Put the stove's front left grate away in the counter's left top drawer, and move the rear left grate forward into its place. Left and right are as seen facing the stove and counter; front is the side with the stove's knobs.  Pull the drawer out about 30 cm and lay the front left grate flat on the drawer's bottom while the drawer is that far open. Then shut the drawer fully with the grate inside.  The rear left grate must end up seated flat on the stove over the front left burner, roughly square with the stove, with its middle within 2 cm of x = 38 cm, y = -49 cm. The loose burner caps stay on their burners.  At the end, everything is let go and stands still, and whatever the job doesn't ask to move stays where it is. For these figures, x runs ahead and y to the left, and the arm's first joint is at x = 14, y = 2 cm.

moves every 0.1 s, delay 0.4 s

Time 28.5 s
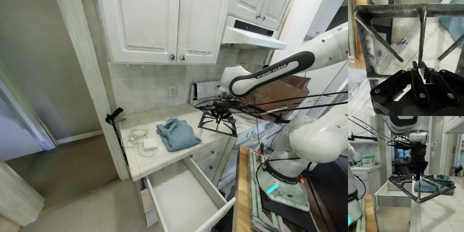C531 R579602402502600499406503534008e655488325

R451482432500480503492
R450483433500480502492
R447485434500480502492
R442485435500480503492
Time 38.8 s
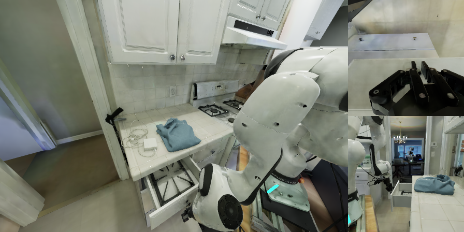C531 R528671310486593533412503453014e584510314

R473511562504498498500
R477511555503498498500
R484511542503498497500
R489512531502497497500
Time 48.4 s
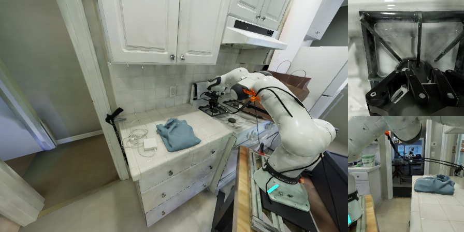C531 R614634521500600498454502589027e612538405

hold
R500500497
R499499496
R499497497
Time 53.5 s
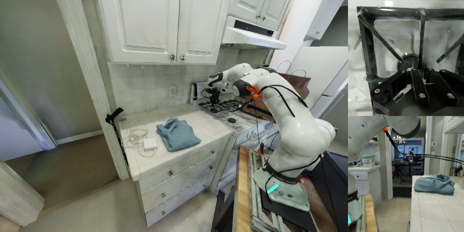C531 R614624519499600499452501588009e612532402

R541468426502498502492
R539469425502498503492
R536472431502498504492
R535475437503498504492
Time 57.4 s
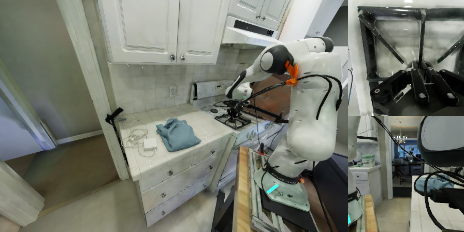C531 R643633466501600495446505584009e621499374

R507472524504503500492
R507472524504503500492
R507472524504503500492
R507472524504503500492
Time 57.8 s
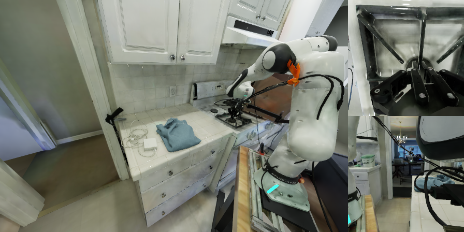C531 R644630467500600496447503585009e622498373

R507472524504503500492
R506474521503503500492
R504480514
R502488507
R501495502
hold
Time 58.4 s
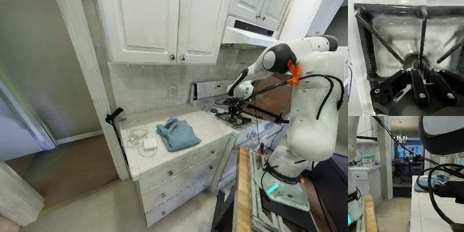C531 R645627470501600498448502586009e622498373

R500504501
R500508501
R500513501
R500517501
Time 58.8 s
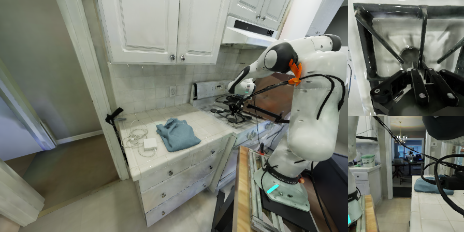C531 R646624472500600500450500586009e623497373

R500521502
R499523503
R499524504
R500524506
R501524506
R501523506503498500492
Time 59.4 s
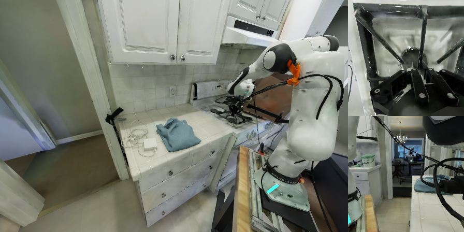C531 R646626471501600498450502587009e622498374

R501524505
R501526503
R501523502
R502520501
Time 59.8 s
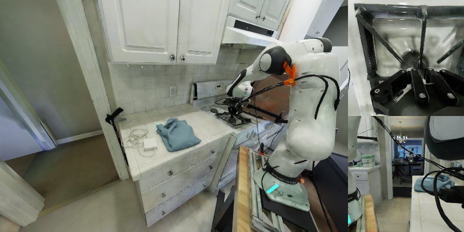C531 R646630472501600498451502587009e621500376

R502516501
R502514501
R502514501
R502514501
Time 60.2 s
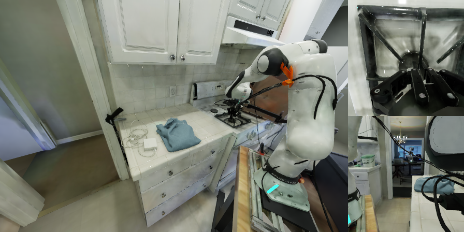C531 R646633472501600499450501587009e620501378

R502514501
R502514501
R503514499
R503514498
R503514498
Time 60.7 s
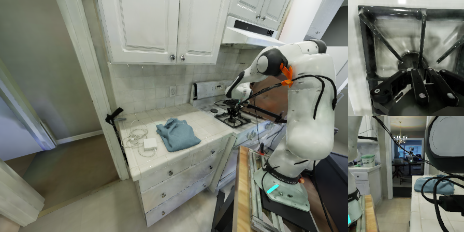C531 R646634473500600500450500587009e620501378

R501508499499500499518
R500501500499500499518
R500501500499500499517
R501502498499500499508
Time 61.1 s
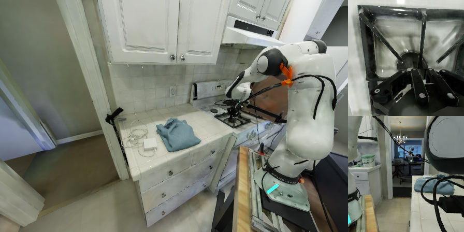C531 R646634473499600500450499586009e620501378

R501492496
R501481494
R498463491498500499506
R492448486497501499506
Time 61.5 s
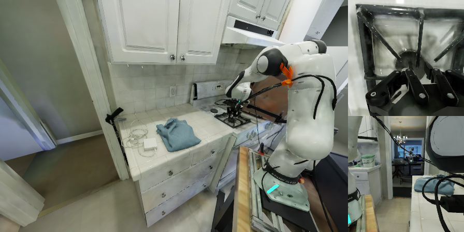C531 R645633474499600501449498586027e620501378

R482448480496501500522
R475453474496502501518
R476467473496502501522
R480480472496502500514
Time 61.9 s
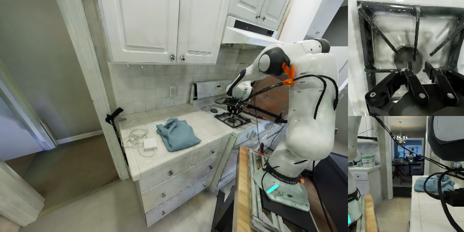C531 R646627476501600503448498586031e622499376

R488493474496502500505
R494501477496502500500
R498505480496502499500
R499506482496501499500
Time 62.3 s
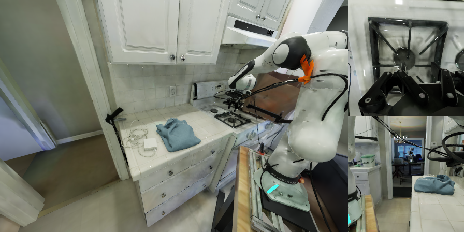C531 R640612475500600503448497585056e627494367

R499506483496501499500
R499505484496501499500
R499505484496501499500
R499505484496501499500
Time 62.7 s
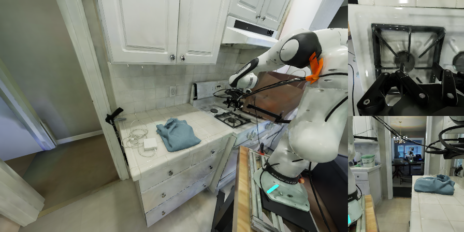C531 R638610473499600503449497586058e629492364

R499505484496501499500
R499505484496501499500
R499504487497501499500
R498502491
R499500495
R500499498
hold
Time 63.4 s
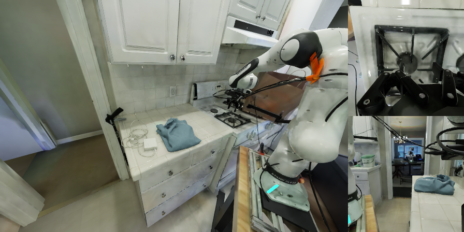C531 R638611470500600501449499586058e629492363

hold
hold
hold
hold
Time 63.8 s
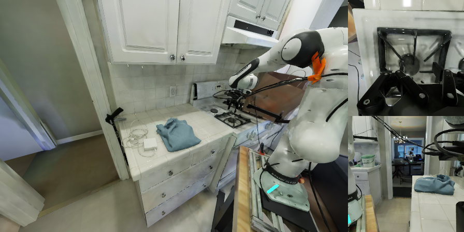C531 R638611469500600500449500586058e629491363

hold
hold
hold
hold
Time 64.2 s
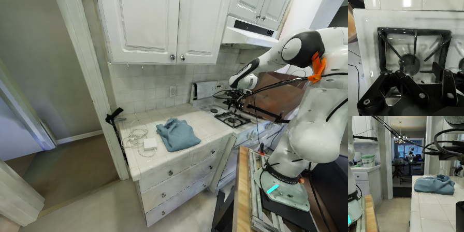C531 R638611469500600500449500586058e629491363

hold
hold
hold
hold
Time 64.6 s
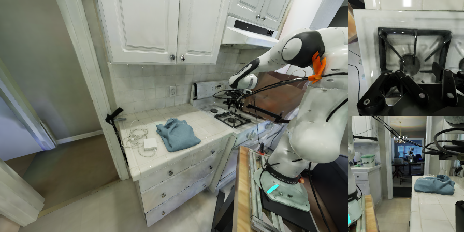C531 R638611469500600500449501586058e630491362

hold
hold
hold
hold
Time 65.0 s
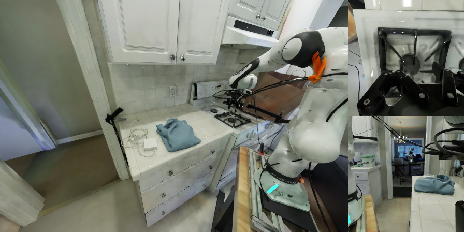C531 R638611469500600500449501586058e630491362

done
